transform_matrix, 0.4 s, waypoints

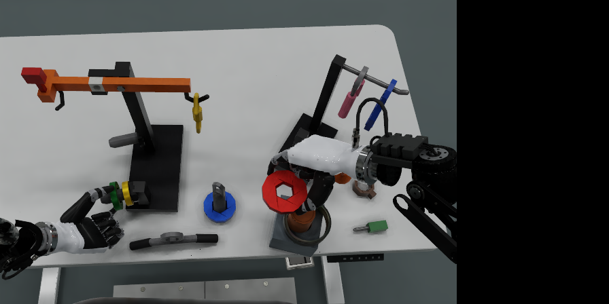R 341 -167 181, -39 69 -60, 87 49 0, 77, tips -69 98 190, -71 191 201, -73 119 151, -92 124 140, -112 128 130. L 394 162 72, 88 -46 -12, -15 -4 -99, 57, tips 48 102 185, 51 193 194, 53 127 144, 74 131 135, 95 135 126. Camera 82 -48 894, 44 -3 -90, -7 -100 0
right matrix: -0.294 0.871 -0.393 0.341 0.527 0.491 0.694 -0.167 0.797 -0.003 -0.604 0.181; gripper: 0.077; thumb: -0.069 0.098 0.190; index: -0.071 0.191 0.201; middle: -0.073 0.119 0.151; ring: -0.092 0.124 0.140; little: -0.112 0.128 0.130
left matrix: -0.449 -0.152 0.881 0.394 -0.887 -0.042 -0.460 0.162 0.107 -0.988 -0.116 0.072; gripper: 0.057; thumb: 0.048 0.102 0.185; index: 0.051 0.193 0.194; middle: 0.053 0.127 0.144; ring: 0.074 0.131 0.135; little: 0.095 0.135 0.126

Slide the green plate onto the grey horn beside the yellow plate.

right matrix: -0.294 0.872 -0.393 0.341 0.528 0.490 0.693 -0.167 0.797 -0.004 -0.604 0.181; gripper: 0.031; index: -0.071 0.190 0.201
left matrix: -0.450 -0.152 0.880 0.395 -0.887 -0.043 -0.461 0.151 0.108 -0.988 -0.115 0.071; gripper: 0.019
